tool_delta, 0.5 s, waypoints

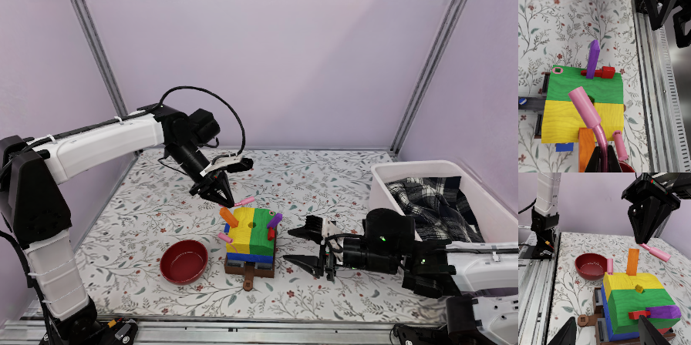R 65 451 298, -93 21 29, 25 -19 95, 54. L -76 438 410, 59 76 -27, -7 -29 -95, 8. Camera 649, 0 64 77, 100 1 0

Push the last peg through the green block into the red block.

R516500499504502465501 L500580526477501513492
